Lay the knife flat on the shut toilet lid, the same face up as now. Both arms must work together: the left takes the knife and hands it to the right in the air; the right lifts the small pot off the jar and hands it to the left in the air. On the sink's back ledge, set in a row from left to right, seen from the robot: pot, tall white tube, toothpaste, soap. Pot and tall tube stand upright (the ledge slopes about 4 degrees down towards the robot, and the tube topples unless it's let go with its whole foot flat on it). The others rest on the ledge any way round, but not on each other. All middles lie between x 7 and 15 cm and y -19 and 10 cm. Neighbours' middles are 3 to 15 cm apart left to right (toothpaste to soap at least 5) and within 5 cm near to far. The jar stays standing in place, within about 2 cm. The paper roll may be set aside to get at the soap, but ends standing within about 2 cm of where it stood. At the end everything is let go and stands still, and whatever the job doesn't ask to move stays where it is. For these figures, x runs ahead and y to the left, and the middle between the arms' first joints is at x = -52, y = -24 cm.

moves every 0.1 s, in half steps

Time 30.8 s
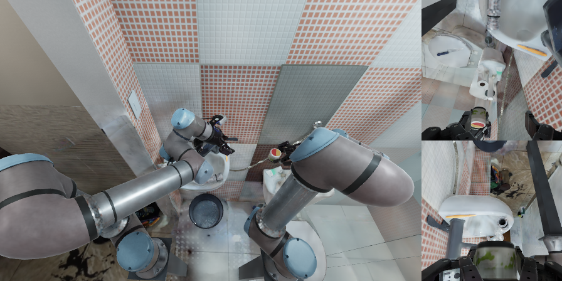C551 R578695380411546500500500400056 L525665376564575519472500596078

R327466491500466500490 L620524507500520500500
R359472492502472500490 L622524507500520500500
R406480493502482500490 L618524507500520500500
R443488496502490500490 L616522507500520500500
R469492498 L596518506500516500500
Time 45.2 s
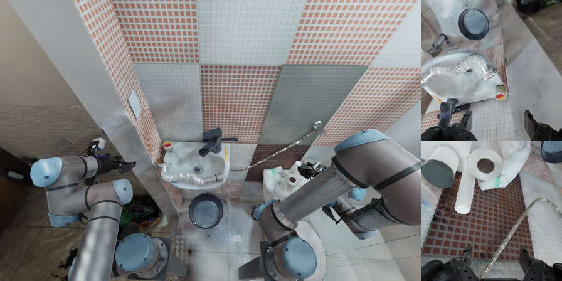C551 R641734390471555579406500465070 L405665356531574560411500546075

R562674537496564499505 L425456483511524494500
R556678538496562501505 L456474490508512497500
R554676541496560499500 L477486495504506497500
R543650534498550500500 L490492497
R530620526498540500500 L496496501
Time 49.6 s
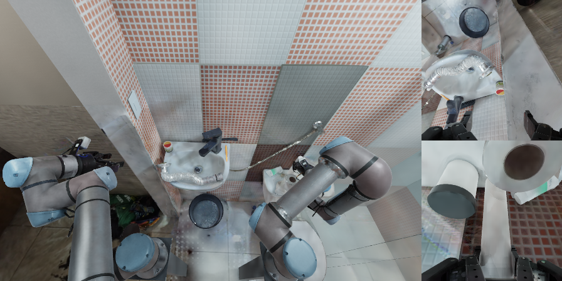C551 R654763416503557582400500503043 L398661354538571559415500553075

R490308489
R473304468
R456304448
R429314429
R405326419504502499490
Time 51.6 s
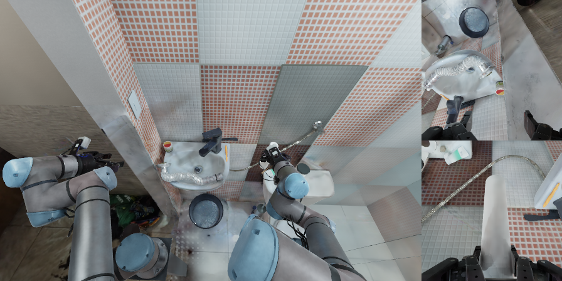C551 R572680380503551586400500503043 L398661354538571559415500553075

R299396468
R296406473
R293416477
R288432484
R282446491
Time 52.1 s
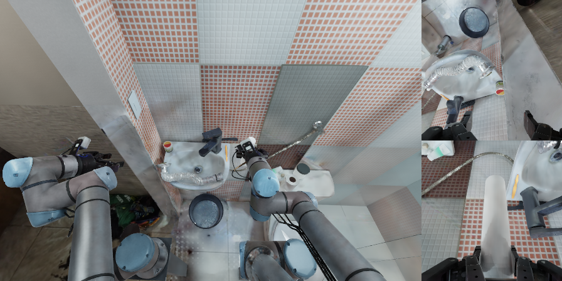C551 R542667376503551586400500503043 L398661354538571559415500553075

R277462498
R274474502
R271484507
R269492509
R274498517
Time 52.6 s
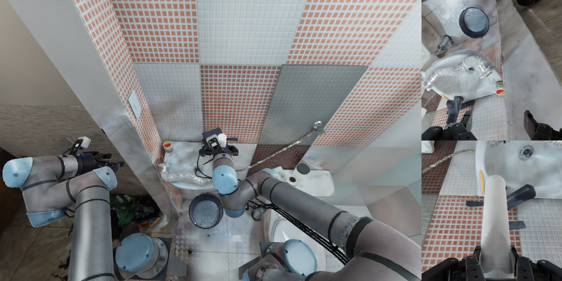C551 R508663378503550586400500503043 L398661354538571559415500553075

R277502524
R290508543
R302512559
R318520585
R334526607
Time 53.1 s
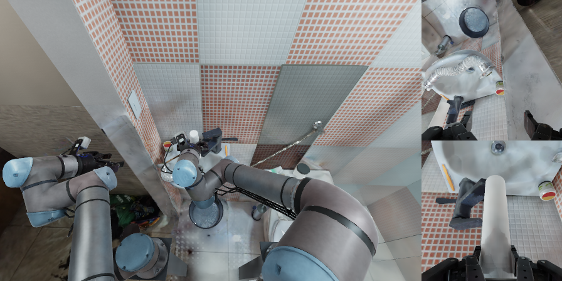C551 R478664385503550586400500503043 L398661354538571559415500553075

R351534633
R367540655
R379544671
R387548682
R398558676
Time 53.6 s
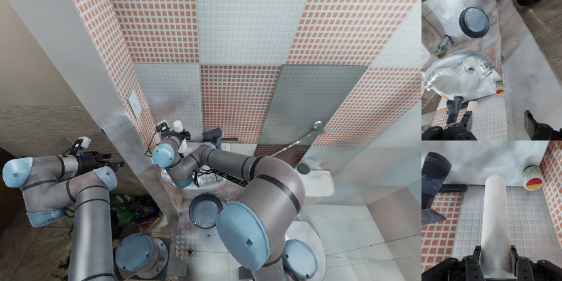C551 R457670408503550587400500503043 L398661354538571559415500553075

R407568667
R421588637
R433606611
R451608578
R462604556
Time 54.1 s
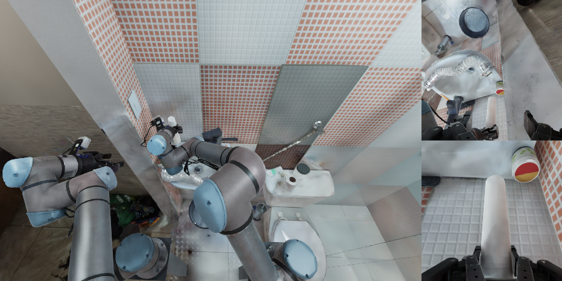C551 R445684427503550586400500503043 L398661354538571559415500553075

R477588536
R487572522
R494552513
R499536508
R501522504
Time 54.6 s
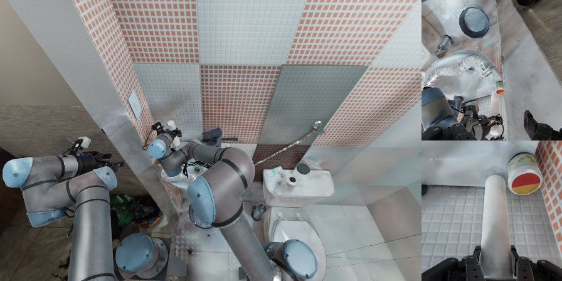C551 R442694430503550586400500503043 L398661354538571559415500553075

R503512504
R502504502
hold
hold
hold
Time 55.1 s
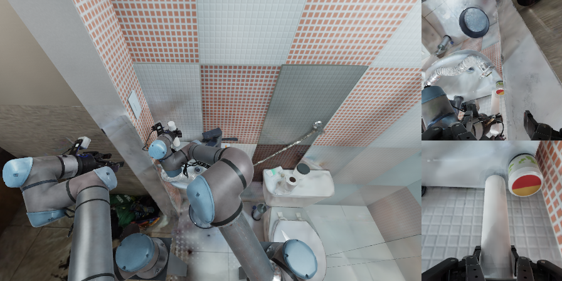C551 R443695431503550587400500503043 L398661354538571559415500553075

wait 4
R500500502502500502490
hold
R501502504
R503508504
R503510504
R503510504502500500490
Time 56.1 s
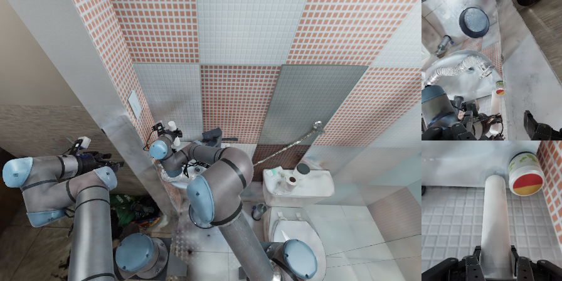C551 R443696431502549587400499503043 L398661354538571559415500553075

R502508502
R502508502
R502506502502500500528
R502506500500500500528
R500504500500500500528
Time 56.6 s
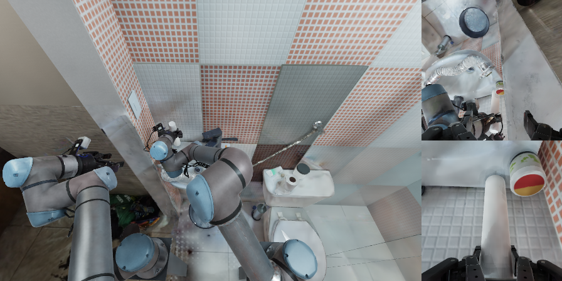C551 R443696431502548587400499503046 L398661354538571559415500553075

R500504500500502500528
R500504500500500500521
R500504500500500500505
hold
hold
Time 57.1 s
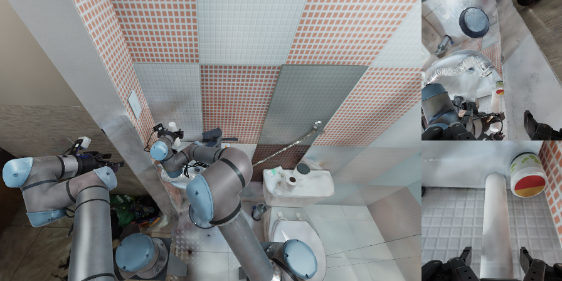C551 R443697431502548587400499503071 L398661354538571559415500553075

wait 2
R499494490
R499488480
R499472452
R499452423
R514440399
R529434381
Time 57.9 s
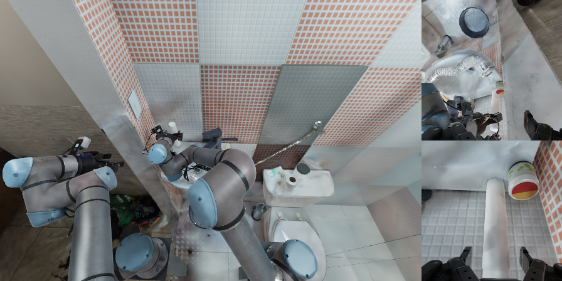C551 R444693424502549587400499503071 L398661354538571559415500553075

R564432368
R593432359
R622432355
R645436354
R660444360498502500500
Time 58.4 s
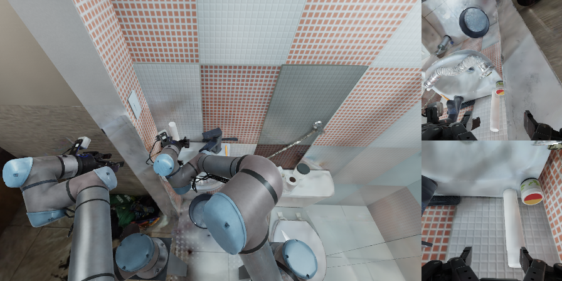C551 R458683403502549587400499503071 L398661354538571559415500553075

R671454368494502501500
R683470385490502499500
R691484398486500500500
R700504416482500501495
R706518430478500501495
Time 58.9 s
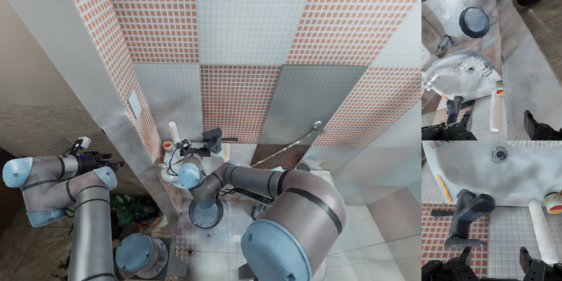C551 R485679387503554584400499504071 L398661354538571559415500553075

R712532445472500502492
R716544455470500500490
R719550462468500501493
R721556466466500501494
R720560470466500501494
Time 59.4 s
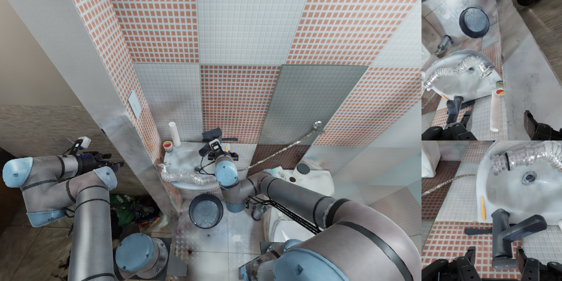C551 R518686381503566575400500504060 L398661354538571559415500553075

R718564472466500503500
R715572477466500503500
R714578481468500503500
R710586488468500503500
R707592492468500503500
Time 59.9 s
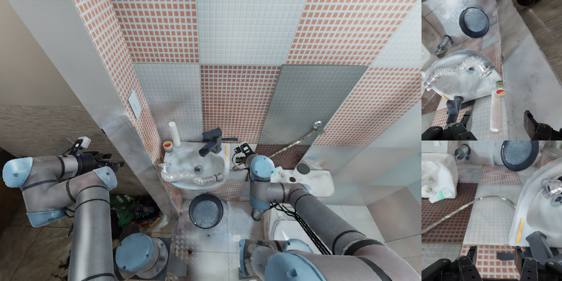C551 R550697378502579562400500503057 L398661354538571559415500553075

R706598498470500502500
R703604503470500502500
R703608505470500502500
R701612505470500502500
R703612507470500502500
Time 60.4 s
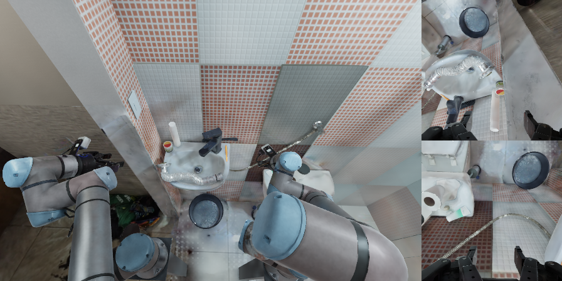C551 R581713379502588548400500503057 L398661354538571559415500553075

R703612509470500502500
R703614509470500500500
R703614509470500500500
R699616510472500500500
R697618510472500500500
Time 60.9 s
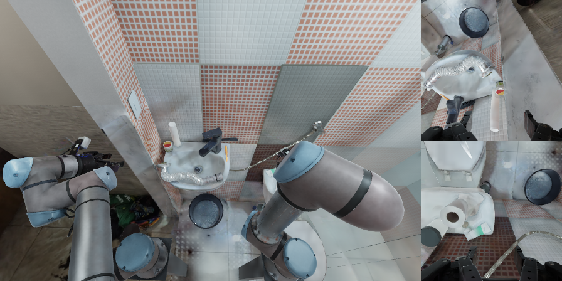C551 R611730381501594534400500503057 L398661354538571559415500553075

R688622511474500502500
R676626515476500501500
R658632518480500501500
R642638520484500500500
R625646524490500499500
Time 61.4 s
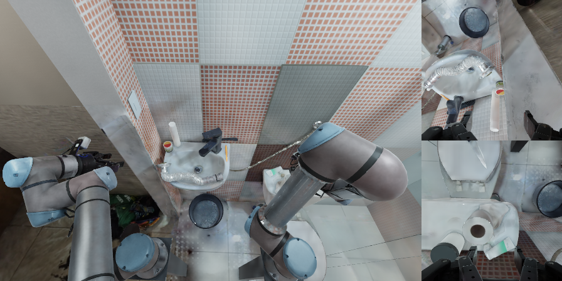C551 R636749383500597523400500503057 L398661354538571559415500553075

R609652527494502499500
R595654529
R585654530
R566628525
R553604521
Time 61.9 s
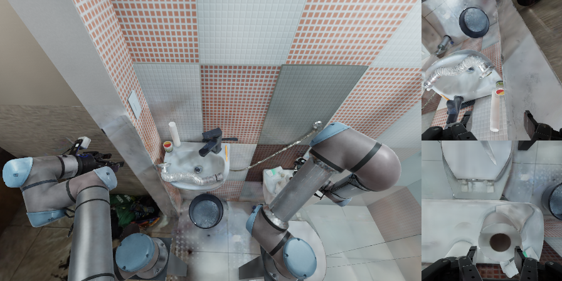C551 R650771387501598521400500504057 L398661354538571559415500553075

R534570513
R521542507
R513522504
R508510501
R504504501
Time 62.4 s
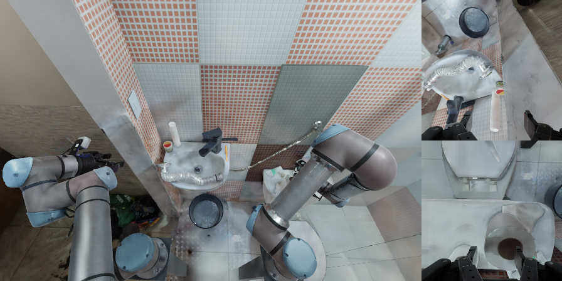C551 R653778389501598521400500504057 L398661354538571559415500553075

R504502499
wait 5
R500506502
R501512504
R501532508
R502548512
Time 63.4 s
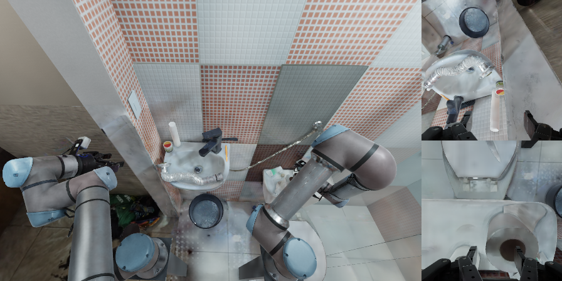C551 R654779389501598521400500504057 L398661354538571559415500553075

R502564516
R501574520
R501572518
R500566516
R498552512
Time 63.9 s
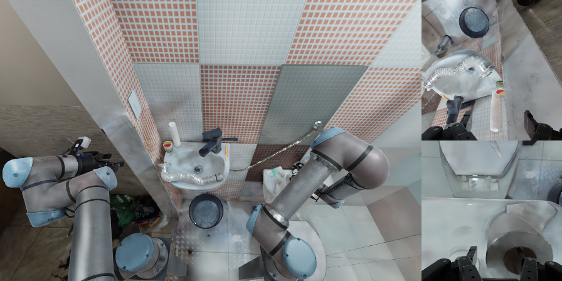C551 R654789391501598521400500504057 L398661354538571559415500553075

R497540510
R497526507500498502460
R497516505500498502460
R497508505500498500460
R496504503
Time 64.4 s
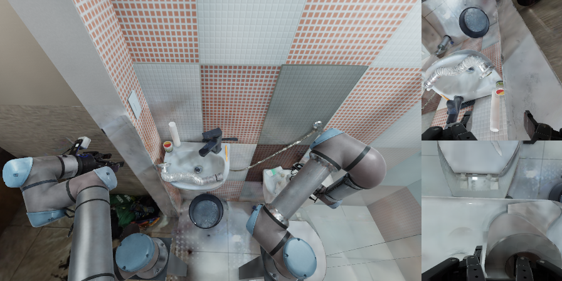C551 R654793392501598521400500504037 L398661354538571559415500553075

R498502502500500500460
R498502500500500500469
R498502500500500500470
R498502500500500500470
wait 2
R498494498
R498486498
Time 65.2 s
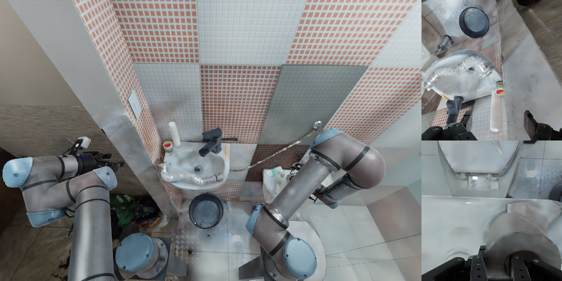C551 R654793392501598521400500503030 L398661354538571559415500553075

R504472497
R510456497
R541456490
R570460484
R598470476
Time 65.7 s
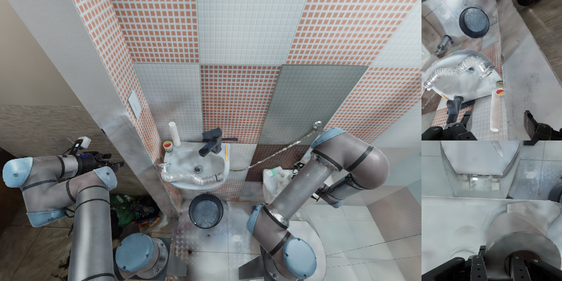C551 R657789391501598521400500503030 L398661354538571559415500553075

R617480473
R616490475
R606498477
R580510482
R556520484
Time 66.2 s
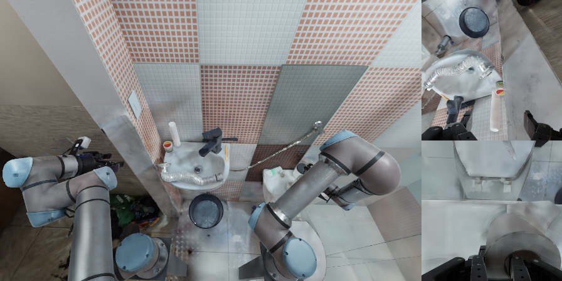C551 R673788388501598521400500503030 L398661354538571559415500553075

R535526491
R521530493
R512526496
R508520497
R506514497
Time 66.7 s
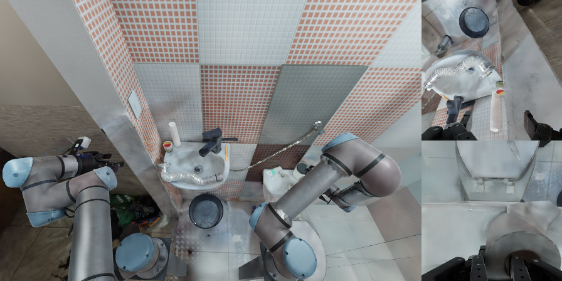C551 R676792387501598521400500503030 L398661354538571559415500553075

R504508499
R504502499
hold
hold
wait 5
R502500500500500500525
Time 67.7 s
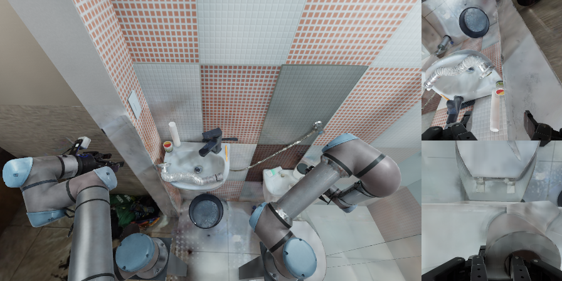C551 R676793387501598521400500503030 L398661354538571559415500553075

R500500500500500500525
R500500500500500500525
R500500500500500500525
R500494498500500500517
R500486498
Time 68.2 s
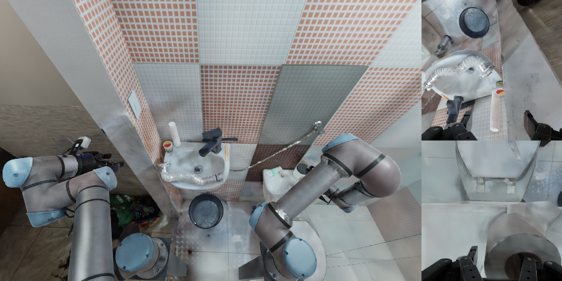C551 R676793387501598521400500504055 L398661354538571559415500553075

R499466494
R500448488
R500432486
R500424484
R500432486
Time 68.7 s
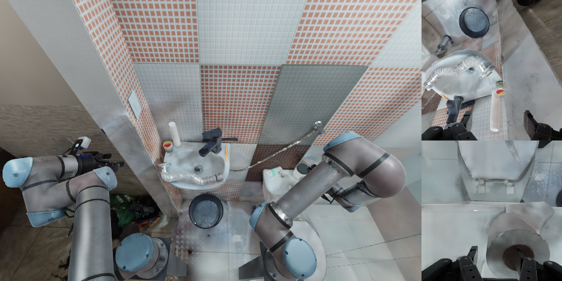C551 R677785386501598521400500504055 L398661354538571559415500553075

R500444488
R499462490
R499476494
R497488496
R498494498
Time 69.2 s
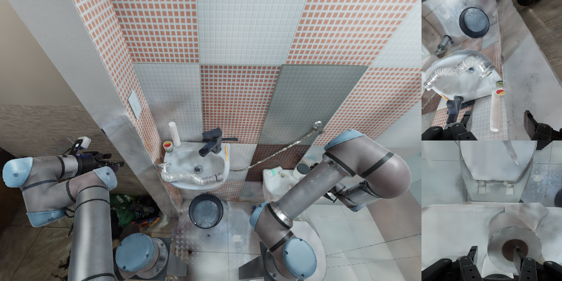C551 R677779384501598521400500504055 L398661354538571559415500553075

hold
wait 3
R486500504504506501500
R473500508509512505500
R434498522521528507500
R400496533532542512500
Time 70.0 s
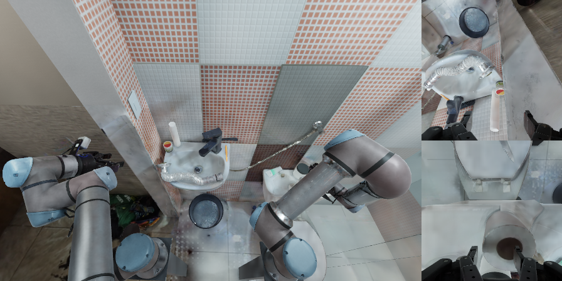C551 R673779385501597525400498509055 L398661354538571559415500553075

R367494544543556516500
R345492549551564519500
R332492551555570520500
R324492552558572522500
R324494552558572522500
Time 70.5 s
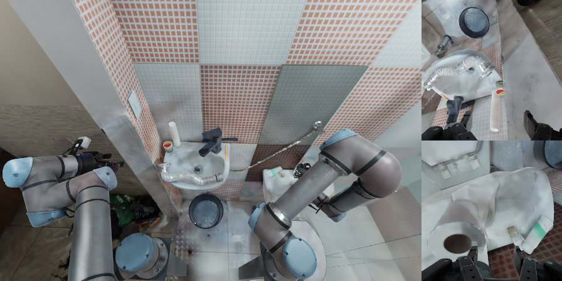C551 R651778392505588548409484539055 L398661354538571559415500553075

R326496554558572522500
R344512555555570520500
R363528558553568521500
R396554562549562519500
R423578566547558517500
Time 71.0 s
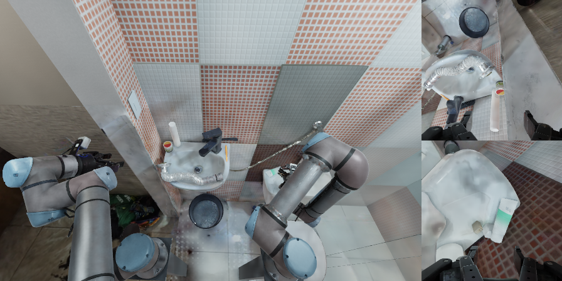C551 R630781401518572566430462561055 L398661354538571559415500553075

R453598567543552516500
R472614569540548514500
R484602559532538512500
R491588548525530508500
R494560531517520506500
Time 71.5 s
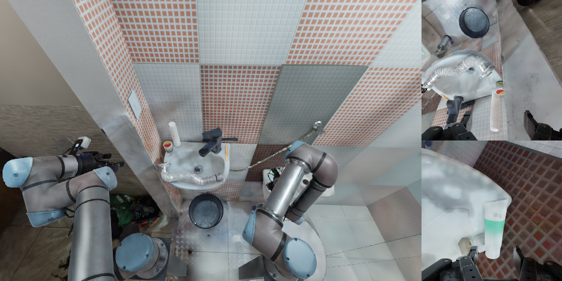C551 R626795411530561574448446566055 L398661354538571559415500553075

R497538519510512503500
R497522508506506501500
R497512505
R496508501
R498506500
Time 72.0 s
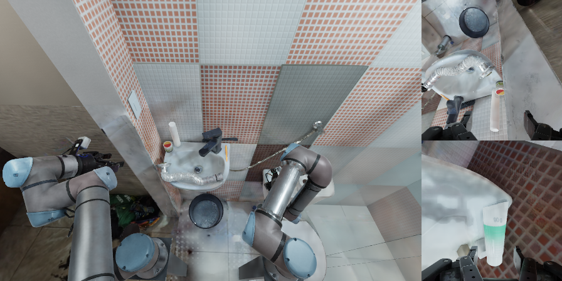C551 R626798413532558575451443566055 L398661354538571559415500553075

R498504500
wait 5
R503504504
R503508510
R509518523
R513528536500500502500
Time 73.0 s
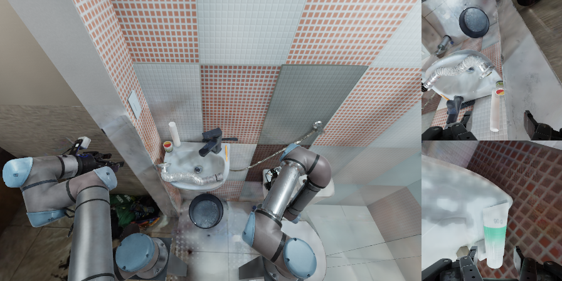C551 R626800414532558575451443566055 L398661354538571559415500553075

R519536548
R522542553
R522540551
R519538548
R516530538
